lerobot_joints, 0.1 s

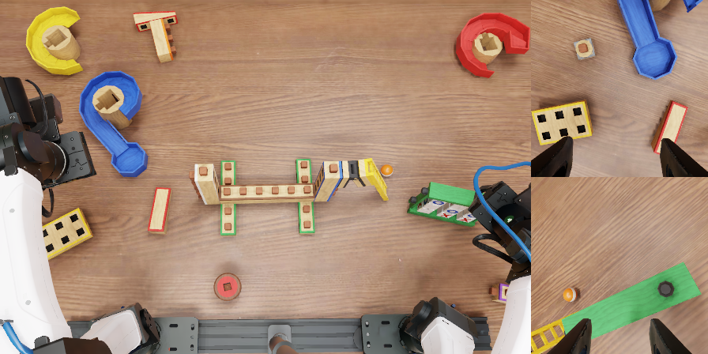R joints -33 50 43 -50 -13 14, 217 -349 189, 58 -11 -81, -58 -75 -31, 36. L joints 20 77 73 -68 1 2, 273 345 220, 30 8 -95, 30 -95 1, 53. Camera 26 42 910, 31 -2 -95, -1 -100 2
{"right_j1.pos": -33.1, "right_j2.pos": 49.6, "right_j3.pos": 43.1, "right_j4.pos": -50.0, "right_j5.pos": -13.3, "right_j6.pos": 13.7, "right_grip.pos": 38, "left_j1.pos": 19.8, "left_j2.pos": 77.3, "left_j3.pos": 73.4, "left_j4.pos": -67.6, "left_j5.pos": 1.2, "left_j6.pos": 1.9, "left_grip.pos": 57}

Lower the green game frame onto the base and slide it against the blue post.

{"right_j1.pos": -26.2, "right_j2.pos": 54.1, "right_j3.pos": 49.5, "right_j4.pos": -56.1, "right_j5.pos": -3.0, "right_j6.pos": 31.0, "right_grip.pos": 40, "left_j1.pos": 19.8, "left_j2.pos": 77.3, "left_j3.pos": 73.4, "left_j4.pos": -67.6, "left_j5.pos": 1.2, "left_j6.pos": 1.9, "left_grip.pos": 57}
